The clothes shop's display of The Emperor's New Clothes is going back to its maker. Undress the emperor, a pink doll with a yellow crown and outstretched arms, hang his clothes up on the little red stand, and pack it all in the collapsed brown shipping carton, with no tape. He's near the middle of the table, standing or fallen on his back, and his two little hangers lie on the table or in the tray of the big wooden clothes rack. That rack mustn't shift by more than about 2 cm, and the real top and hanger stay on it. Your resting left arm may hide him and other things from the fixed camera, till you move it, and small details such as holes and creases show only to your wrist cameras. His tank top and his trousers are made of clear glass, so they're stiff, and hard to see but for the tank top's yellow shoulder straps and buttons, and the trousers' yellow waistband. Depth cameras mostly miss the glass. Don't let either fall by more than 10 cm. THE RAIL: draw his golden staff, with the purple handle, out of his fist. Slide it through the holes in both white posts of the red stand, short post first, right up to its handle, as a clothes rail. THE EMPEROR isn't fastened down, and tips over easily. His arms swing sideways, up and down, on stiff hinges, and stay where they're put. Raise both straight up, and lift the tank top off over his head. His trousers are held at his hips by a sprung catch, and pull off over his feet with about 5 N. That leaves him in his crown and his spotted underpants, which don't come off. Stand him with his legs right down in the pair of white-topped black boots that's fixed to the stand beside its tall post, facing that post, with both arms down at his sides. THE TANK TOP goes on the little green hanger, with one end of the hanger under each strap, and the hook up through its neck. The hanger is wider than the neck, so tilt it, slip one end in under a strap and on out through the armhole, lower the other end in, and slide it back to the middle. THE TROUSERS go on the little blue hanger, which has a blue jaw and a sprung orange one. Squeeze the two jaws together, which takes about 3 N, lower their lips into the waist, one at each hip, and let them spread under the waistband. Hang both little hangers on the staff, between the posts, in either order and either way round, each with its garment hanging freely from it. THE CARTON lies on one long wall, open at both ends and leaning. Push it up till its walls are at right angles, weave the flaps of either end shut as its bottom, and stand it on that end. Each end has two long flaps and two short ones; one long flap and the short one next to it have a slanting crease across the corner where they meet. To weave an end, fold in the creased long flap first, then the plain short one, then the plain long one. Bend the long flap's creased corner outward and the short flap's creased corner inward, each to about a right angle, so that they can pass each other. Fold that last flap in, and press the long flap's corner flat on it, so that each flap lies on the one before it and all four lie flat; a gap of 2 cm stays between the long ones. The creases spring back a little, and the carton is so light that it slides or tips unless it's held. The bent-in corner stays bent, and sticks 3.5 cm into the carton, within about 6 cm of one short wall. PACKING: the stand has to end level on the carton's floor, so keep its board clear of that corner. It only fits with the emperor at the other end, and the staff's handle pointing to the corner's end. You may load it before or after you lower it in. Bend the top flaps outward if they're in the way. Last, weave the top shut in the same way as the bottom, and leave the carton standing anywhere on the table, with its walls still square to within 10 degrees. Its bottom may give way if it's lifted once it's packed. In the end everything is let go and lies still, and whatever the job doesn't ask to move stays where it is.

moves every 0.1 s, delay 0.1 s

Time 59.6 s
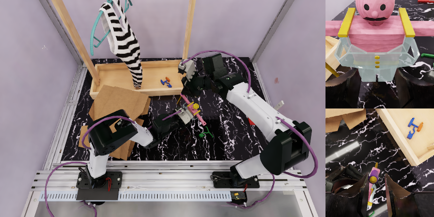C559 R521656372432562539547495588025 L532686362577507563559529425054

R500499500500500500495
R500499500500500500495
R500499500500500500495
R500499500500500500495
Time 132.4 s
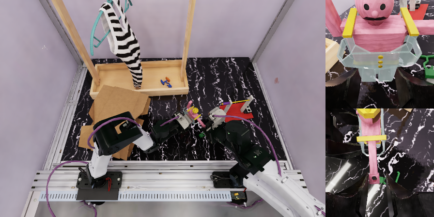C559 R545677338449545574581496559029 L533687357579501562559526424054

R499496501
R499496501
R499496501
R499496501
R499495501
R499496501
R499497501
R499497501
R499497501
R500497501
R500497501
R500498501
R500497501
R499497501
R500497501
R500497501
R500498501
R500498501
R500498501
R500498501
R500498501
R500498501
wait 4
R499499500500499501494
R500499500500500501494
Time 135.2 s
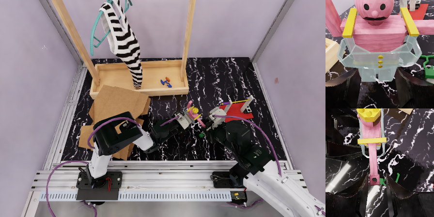C559 R545677338449543574581495559028 L533687357579501562559526424054

R500499500500500501487
R500499500500500500487
R500499500501500500488
R500499500500500500492
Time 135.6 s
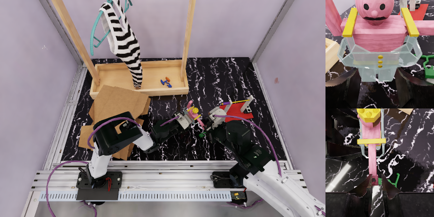C559 R545677338449543574581495559016 L533687357579501562559526424054

R500499500500500500495
R500499500500500501495
R500499500500500500504
hold
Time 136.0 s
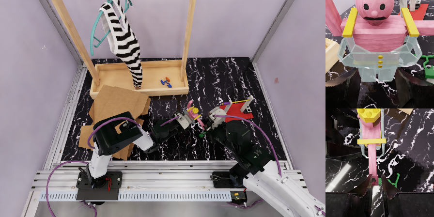C559 R545676338449543574581495559015 L533687357579501562559526424054

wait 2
R499490501498500499500 L499503500
R498482502496500497500 L499506500500499502490
R496471504493501495500 L499508499499500503490
R494463507492501495500 L498512498499500504490
R492462509490501493500 L498513497498501505490
R490461510490501493500 L499515495498502505490
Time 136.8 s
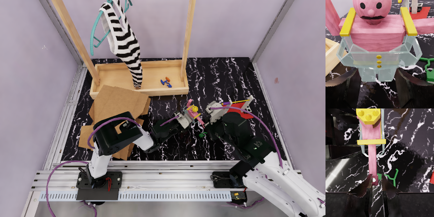C559 R545673339453556568581495559015 L533686358578499563561526425054

R487463513488501493500 L500515494498503505490
R485462516489502493500 L501515492498504505490
R482465520488502493500 L503515491498504505490
R479467523489502494500 L504514489498505505490
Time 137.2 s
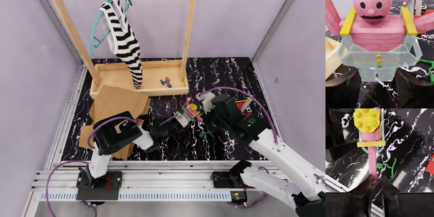C559 R544669340465577554580495559015 L532684360576497565564525427054

R477471526489503495500 L506514486498506505490
R475475528490503495500 L508513484498508505490
R474479529495503499500 L510513482498509505490
R472482531499503502500 L512513480498510505490
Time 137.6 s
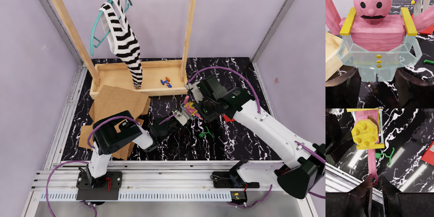C559 R542666343480591536580494560016 L530685362573497568567525430054

R472484530505503506500 L514511477499511504490
R470484532508503509500 L515509476499512504490
R471484531511503511500 L516508476499512503490
R471483530512503512500 L516506476499512503490
